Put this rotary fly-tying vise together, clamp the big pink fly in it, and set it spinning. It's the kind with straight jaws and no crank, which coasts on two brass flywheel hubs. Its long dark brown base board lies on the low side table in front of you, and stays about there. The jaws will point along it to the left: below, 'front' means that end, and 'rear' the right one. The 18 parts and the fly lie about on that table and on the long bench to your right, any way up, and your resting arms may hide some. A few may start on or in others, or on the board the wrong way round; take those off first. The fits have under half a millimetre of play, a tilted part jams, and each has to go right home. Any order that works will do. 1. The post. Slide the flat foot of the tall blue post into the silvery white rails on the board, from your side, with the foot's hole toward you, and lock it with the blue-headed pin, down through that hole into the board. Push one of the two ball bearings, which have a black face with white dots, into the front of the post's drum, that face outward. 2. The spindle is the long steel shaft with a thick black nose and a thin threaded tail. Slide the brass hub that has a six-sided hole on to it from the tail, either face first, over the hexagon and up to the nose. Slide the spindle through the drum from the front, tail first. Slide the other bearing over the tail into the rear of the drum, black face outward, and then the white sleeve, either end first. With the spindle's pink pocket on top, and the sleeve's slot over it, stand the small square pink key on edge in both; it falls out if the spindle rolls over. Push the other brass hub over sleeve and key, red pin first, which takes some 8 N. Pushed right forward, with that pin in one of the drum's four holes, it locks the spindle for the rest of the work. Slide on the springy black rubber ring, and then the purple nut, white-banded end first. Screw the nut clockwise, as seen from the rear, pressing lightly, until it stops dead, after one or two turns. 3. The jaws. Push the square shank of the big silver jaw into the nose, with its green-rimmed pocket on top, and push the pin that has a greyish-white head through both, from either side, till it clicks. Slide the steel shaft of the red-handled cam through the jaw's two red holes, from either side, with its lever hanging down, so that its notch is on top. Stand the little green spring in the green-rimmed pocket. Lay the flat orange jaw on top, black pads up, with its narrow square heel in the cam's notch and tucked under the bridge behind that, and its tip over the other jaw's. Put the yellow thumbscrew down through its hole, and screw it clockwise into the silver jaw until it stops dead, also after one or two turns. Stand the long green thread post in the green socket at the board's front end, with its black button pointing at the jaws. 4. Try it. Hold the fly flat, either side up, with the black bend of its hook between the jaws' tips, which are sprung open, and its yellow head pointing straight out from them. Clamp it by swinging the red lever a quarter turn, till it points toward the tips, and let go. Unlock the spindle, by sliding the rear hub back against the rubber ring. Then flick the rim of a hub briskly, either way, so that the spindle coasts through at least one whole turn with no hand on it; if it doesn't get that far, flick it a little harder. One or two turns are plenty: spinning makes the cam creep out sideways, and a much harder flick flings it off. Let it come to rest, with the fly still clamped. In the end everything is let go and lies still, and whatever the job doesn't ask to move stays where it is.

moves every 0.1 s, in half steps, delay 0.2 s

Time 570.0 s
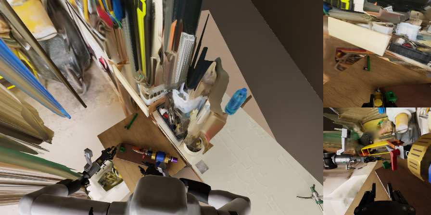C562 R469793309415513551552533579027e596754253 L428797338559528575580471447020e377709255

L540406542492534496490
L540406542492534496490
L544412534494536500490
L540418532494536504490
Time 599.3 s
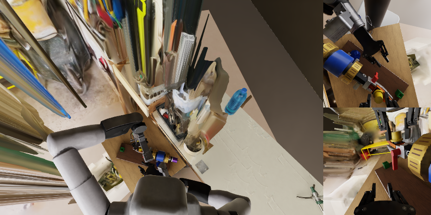C562 R469793309415513551552533579028e596754253 L471771328498599485413490452033e411667301

L498500498503400516500e488520503
L500498500505398516500e482534505
L504500496503398514500
L504500494501398516500
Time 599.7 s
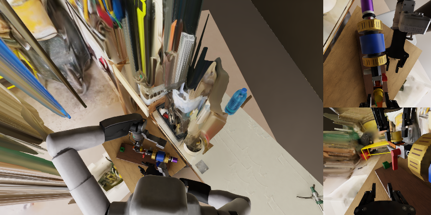C562 R469793309415513551552533579028e596754253 L470771328497599486473485405033e410668301

L506502494500442508488
L498500498500476508488
L498498500500496504472
L500500500500500500478e508484500
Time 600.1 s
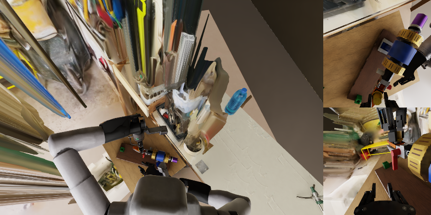C562 R469793309415513551552533579028e596754253 L471771327498599485526486405026e409672302

L498500500500500500482e506486498
L498498500500500502483
L498500500500500502482
L500500500500516498490
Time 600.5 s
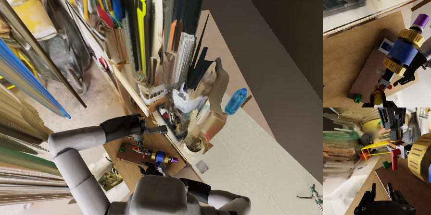C562 R469793309415513551552533579028e596754253 L471771327497599485527486405019e410670302

L500500500500534496490
L498498498500540496490e522460495
L498498498500538496490
L496498500498538496490
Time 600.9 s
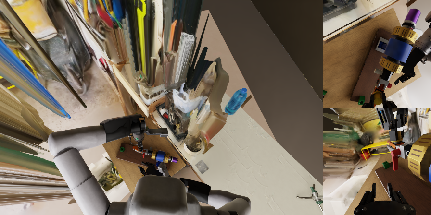C562 R469793309415513551552533579028e596754253 L471771327497599485512486402019e411667302

L496500500498540496490
L498500500500538496490e490510499
L498500500500538494490e482520499
L500502498498538492490
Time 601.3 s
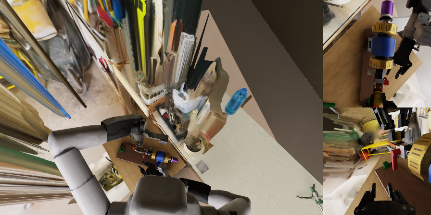C562 R469793309415513551552533579028e596754253 L471771327496599485482485403019e414663301

L498500500498538494490
L498500500498536496490
L498500502500538496490e492512500
L498500502500538494490e490514501
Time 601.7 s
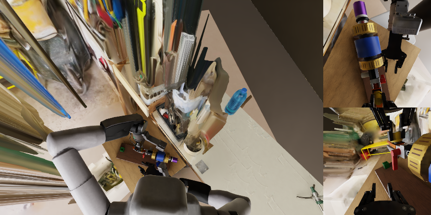C562 R469793309415513551552533579028e596754253 L471771327497599485454485412019e412665301

L500500500498536492490
L498500502498538494490
L498500502498538496490
L498500502500538496490
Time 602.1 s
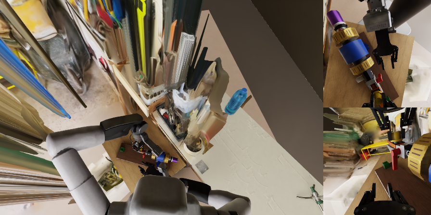C562 R469793309415513551552533579028e596754253 L471771327497599485430487429019e411666301

L498502502500538494490
L498502502498538494490
L498500502498536494490
L498500502500520498490
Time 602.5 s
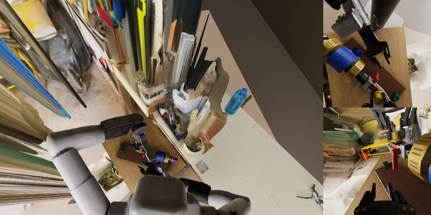C562 R469793309415513551552533579028e596754253 L471771327497599485413490453019e411666301

hold
hold
hold
L498500502500516498490
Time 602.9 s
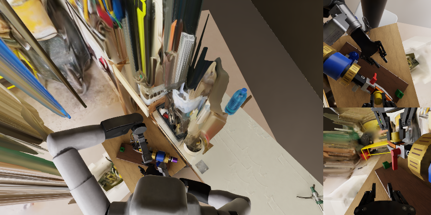C562 R469793309415513551552533579028e596754253 L471771327497599485407492464019e411667301

L498500502500534496490
L500500502500538494490
L500500502500538494490
L500500502498538494490
L500502502498538494490
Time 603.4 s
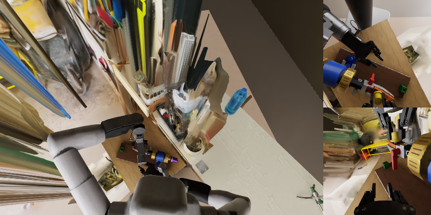C562 R469793309415513551552533579028e596754253 L471771327497599485401495486019e411667301

L500502502500520496490
hold
hold
hold
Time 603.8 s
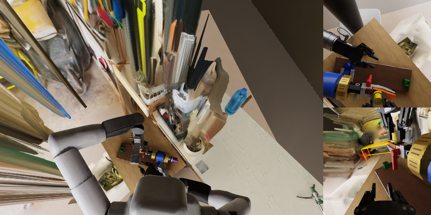C562 R469793309415513551552533579028e596754253 L471771327497599485400498506019e411669302

L500500502500516498490
L500500502500534496490
L500500502498538494490
L500500502498538494490
L500500502500538494490
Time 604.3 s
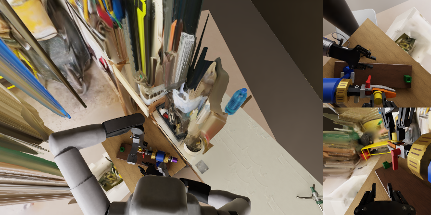C562 R469793309415513551552533579028e596754253 L471771327497599485402500522019e411669302

L502500502500538494490
L502500502498520496490
hold
hold
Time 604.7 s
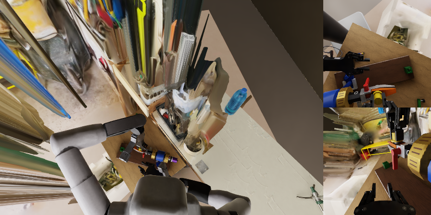C562 R469793309415513551552533579028e596754253 L471771327496599485412504547019e410672303

hold
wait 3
L500500500500500500516
L500500500500500500516
L500500500500500500512
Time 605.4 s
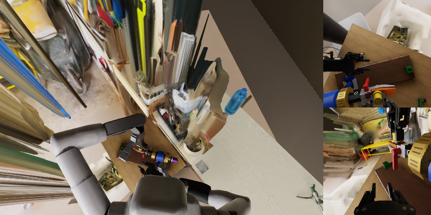C562 R469793309415513551552533579028e596754253 L471772327497599485412504547019e410673303

hold
hold
hold
hold
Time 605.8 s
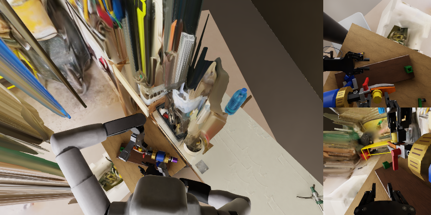C562 R469793309415513551552533579028e596754253 L471771328497599485412504547033e411672303

L500500498502456508500
L500500498503412514500
L492498500503400518500
L492498500503398518500
L494500500503398518500
L496500498503400518500
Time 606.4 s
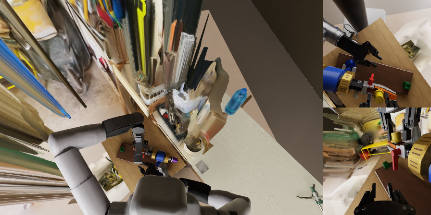C562 R469793309415513551552533579028e596754253 L471772328498599485401496487033e412667302

L496498498503398518500e490508497
L498498498503398518500e486516499
L504500492500442508488
L504500492500488500488
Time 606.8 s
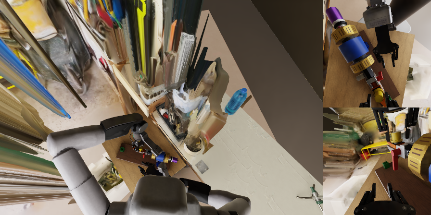C562 R469793309415513551552533579028e596754253 L470771328496599486440486421033e411666301

L502500494500500498472
L502500498500500500478
L502500500500500500482
L502498500500500500482
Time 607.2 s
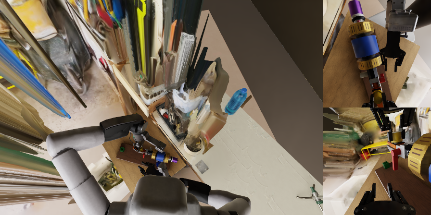C562 R469793309415513551552533579028e596754253 L471772327497599485453485413020e410668301

L502498498500500500482
L502500498498518498490
L500500500498534494490
L500500500498538494490
L500500498498538494490
L500500498498538494490
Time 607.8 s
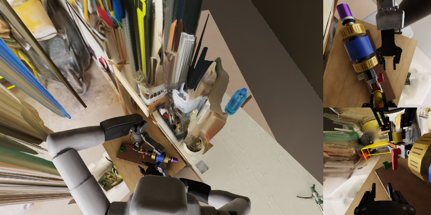C562 R469793309415513551552533579028e596754253 L471772327497599485439486422019e410668301

L500500500498538494490
L500500500500522496490
L498500498500506500490
hold
